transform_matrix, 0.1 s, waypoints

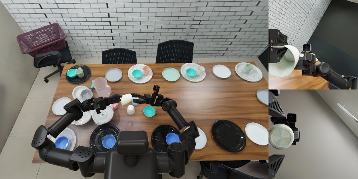R 454 8 323, -13 92 37, 78 33 -53, 87. L 444 82 355, 38 -92 -8, -49 -13 -86, 5. Camera -89 -24 1273, 55 0 -84, -1 -100 -1
right matrix: 0.611 0.780 -0.133 0.454 -0.219 0.327 0.919 0.008 0.761 -0.533 0.371 0.323; gripper: 0.087
left matrix: -0.780 -0.494 0.384 0.444 -0.371 -0.129 -0.920 0.082 0.504 -0.860 -0.083 0.355; gripper: 0.005

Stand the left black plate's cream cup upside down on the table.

right matrix: 0.610 0.781 -0.133 0.450 -0.215 0.325 0.921 0.024 0.763 -0.533 0.367 0.331; gripper: 0.047
left matrix: -0.780 -0.494 0.383 0.444 -0.370 -0.129 -0.920 0.083 0.504 -0.860 -0.082 0.354; gripper: 0.000
